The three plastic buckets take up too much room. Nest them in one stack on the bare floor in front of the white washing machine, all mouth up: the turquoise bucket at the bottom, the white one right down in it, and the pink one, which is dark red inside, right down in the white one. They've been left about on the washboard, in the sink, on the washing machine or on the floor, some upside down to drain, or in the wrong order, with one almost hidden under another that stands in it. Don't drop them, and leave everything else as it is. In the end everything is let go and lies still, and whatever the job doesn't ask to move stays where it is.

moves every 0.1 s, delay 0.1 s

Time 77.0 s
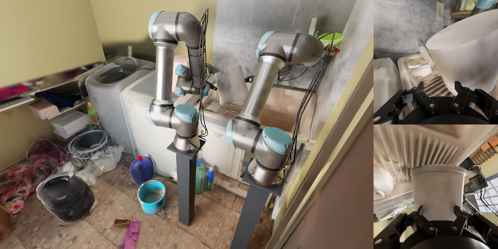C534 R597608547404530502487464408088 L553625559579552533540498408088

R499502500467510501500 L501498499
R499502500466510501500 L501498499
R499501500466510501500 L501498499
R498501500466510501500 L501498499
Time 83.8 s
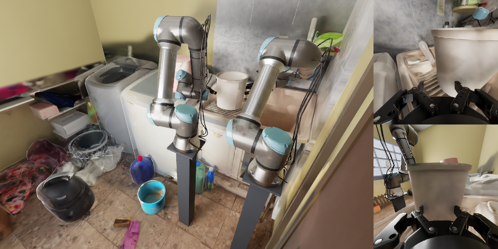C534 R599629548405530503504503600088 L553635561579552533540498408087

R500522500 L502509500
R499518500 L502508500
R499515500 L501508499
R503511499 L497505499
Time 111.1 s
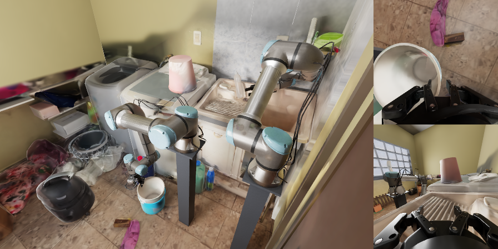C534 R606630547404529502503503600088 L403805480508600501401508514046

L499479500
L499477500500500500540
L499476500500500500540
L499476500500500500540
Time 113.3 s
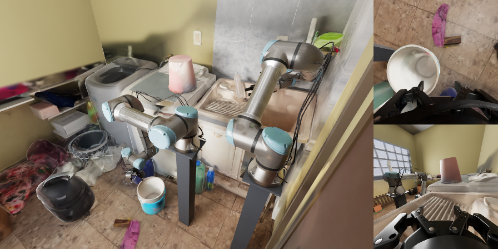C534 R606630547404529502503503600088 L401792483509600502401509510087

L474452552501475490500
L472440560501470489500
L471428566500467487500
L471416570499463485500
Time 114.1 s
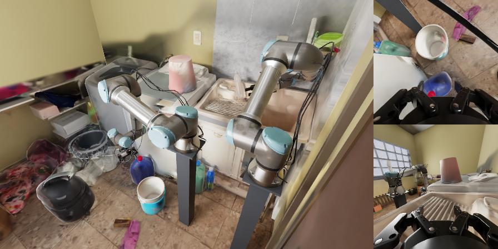C534 R606630547404529502503503600088 L389760512526596510413528460087

L488396554495466483500
L491380557493462481500
L494401545494469484500
L498392544493468483500
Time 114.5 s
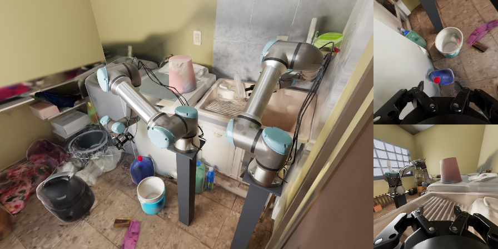C534 R606630547404529502503503600088 L385736525535593515432536436087

L502383542492467482500
L507369542490464480500
L507394533492471484500
L511388530490471483500
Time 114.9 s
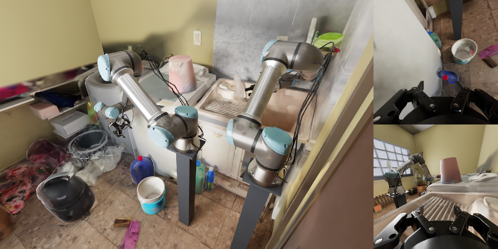C534 R606630547404529502503503600088 L386709535543588520458539418087

L514385527490471482500
L519377525488470480500
L516402519491476484500
L519401516490476484500
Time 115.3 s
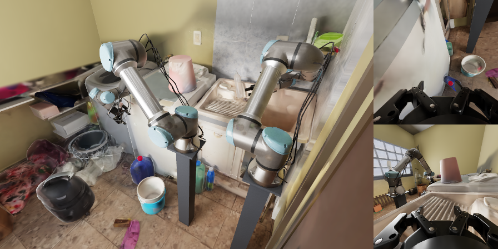C534 R606630547404529502503503600088 L389682542550583524485536408087

L520403513490477484500
L522402511489478484500
L523405509490479485500
L522415506491481486500
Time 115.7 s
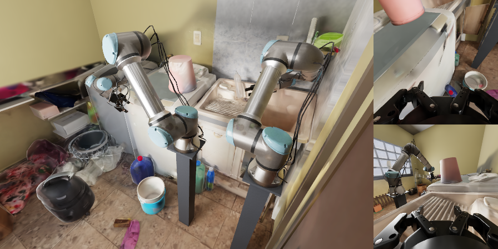C534 R606630547404529502503503600088 L393658546556578528507529404087

L519431504492485489500
L515449502494489491500
L510467501496493494500
L506481501498496497500
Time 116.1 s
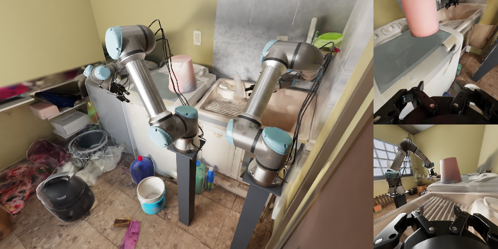C534 R606630547404529502503503600088 L398641547559575530523520405087

L503490501499498498500
L501495501
L500497501
L500498501
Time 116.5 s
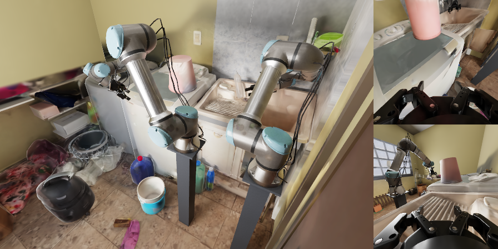C534 R606630547404529502503503600088 L399638547560574530525519405087

L510494515501499497500
L538481549501498491500
L578462592501496482500
L573465585501497483500
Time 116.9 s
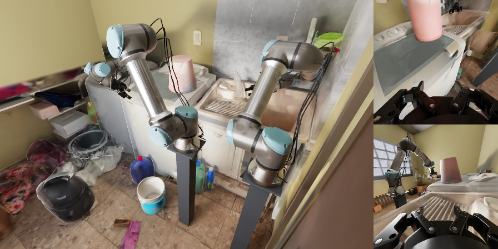C534 R606630547404529502503503600088 L402635551562572531527518405087

L607449609499497475500
L584461582499498480500
L610449594497499474500
L586462569497500480500
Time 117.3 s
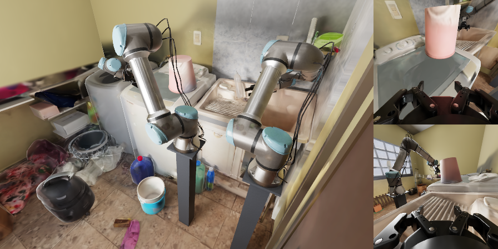C534 R606630547404529502503503600088 L423625574573560534532514406087

L599455571495501477500
L588460558495501480500
L567470543496501485500
L545481527497501490500
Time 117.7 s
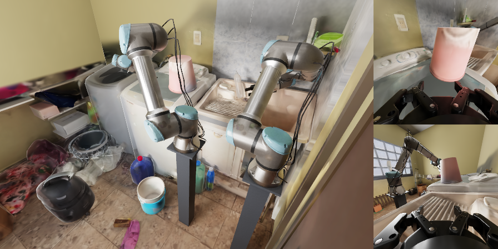C534 R606630547404529502503503600088 L446614591582547532534505406087

L525491515498500494500
L512497507499500497500
L505500503
L502502501
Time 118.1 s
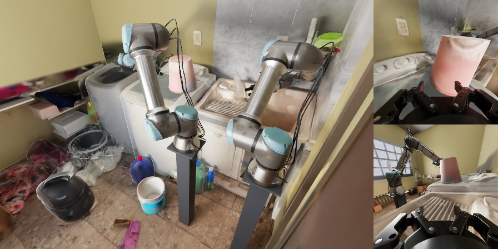C534 R606630547404529502503503600088 L454610596585542531534500406087

L501502500
L500503500
L500502499
L499502499
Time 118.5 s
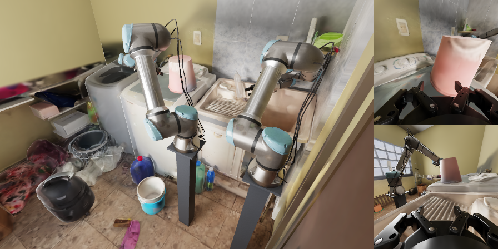C534 R606630547404529502503503600088 L455610597586542531534500406087

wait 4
R499499501501499500500
R497497503506498499500
R493493505514497498500
R489489509523495497500
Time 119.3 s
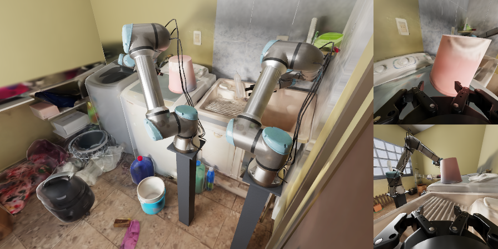C534 R606630548404529502503502600088 L455611596586542531534500406087

R485484512533493496500
R480479514541491494500
R477476516548489493500
R474473517552487492500
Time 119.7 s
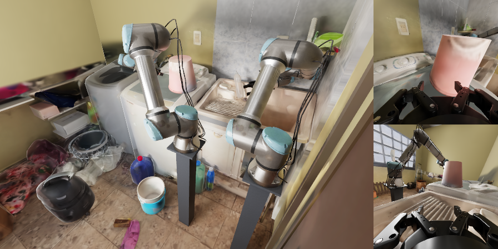C534 R603627550405532504497478597088 L455611596586542530534500406087

R473470517555486492500
R472469516556485491500
R472469515554485491500
R473470514551486492500
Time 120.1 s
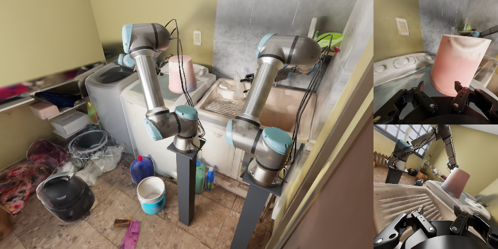C534 R597621554407535509484439578088 L455611596586542530534500406087

R476472512545487492500
R480476509538489494500
R485482507528492495500
R490488504518495497500
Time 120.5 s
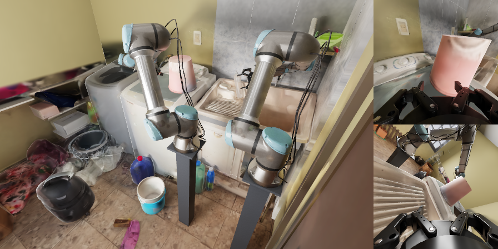C534 R591615557408537513473416547088 L455610597586542531534500406087

R494492502511497498500
R496495501506498499500
R498497500503499499500
R498498500
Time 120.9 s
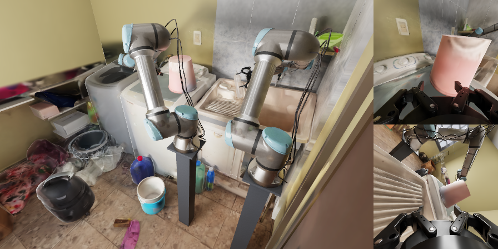C534 R589613558408537514469412536088 L455610597586542531534500406087

R499498500
hold
R498499501502499500500
R494500505505498499500
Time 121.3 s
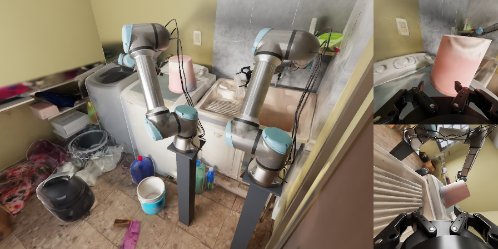C534 R589612558408538514469412535088 L455610597586542531534500406087

R488500510511495498500
R480500517518491497500
R471501524526487495500
R462502530534483494500
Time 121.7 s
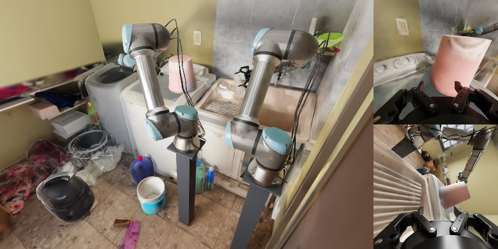C534 R586612560409538514466410526088 L455610597586542531534500406087

R453501535541480494500
R444500538547477494500
R436499540551475494500
R428498540555473494500
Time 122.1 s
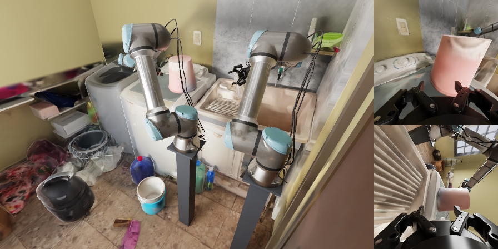C534 R576612567409539511460409490088 L455610597586542531534500406087

R422497539558472494500
R417496537559471495500
R413494534560470496500
R412493530559471497500
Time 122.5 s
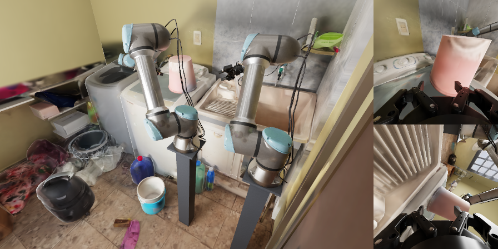C534 R558611577408539509464428441088 L455610597586542531534500406087

R412493526558471498500
R415492522555473499500
R420493517551475500500
R427493513545478500500
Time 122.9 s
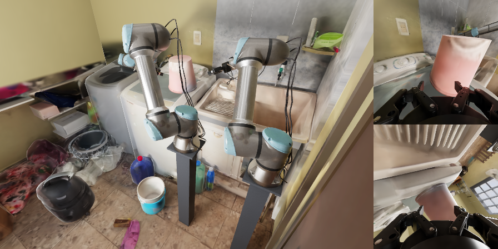C534 R537608583408538505481466408088 L455610597586542531534500406087

R436494510539481501500
R448495507531485501500
R462497505523489501500
R476499503514493500500
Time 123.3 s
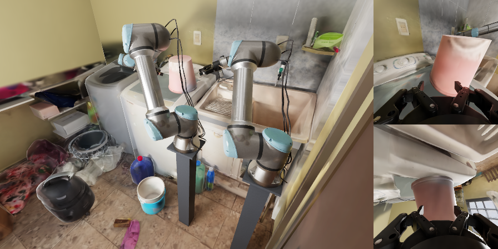C534 R521606586407537502497499400088 L455610597586542531534500406087

R486501502508496500500
R493502502504498500500
R497502501
R499502501
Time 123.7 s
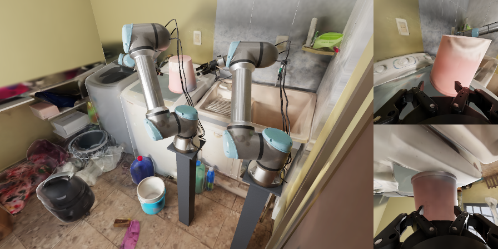C534 R516606586407536502502509400088 L455610597586542531534500406087

R500502501
R500502501
R500502501
hold
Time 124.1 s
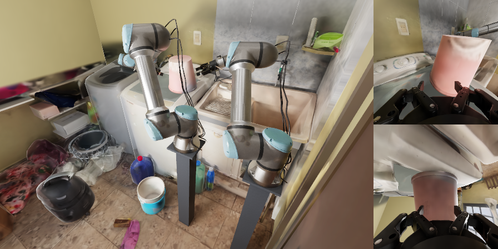C534 R516606587407536502502509400088 L455610597586542531534500406087

hold
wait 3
R496500501 L503500501
R492500501 L505499502502500500500
R489500502 L507499503
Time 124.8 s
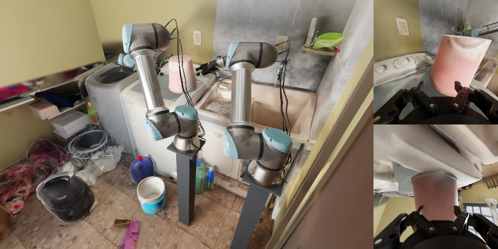C534 R516606587407536502502509400088 L455610597586542531534500406087

R488500502 L508499504503499500500
R487500502 L508498504503499500500
R488500502 L507499503503499500500
R489501502 L507499503
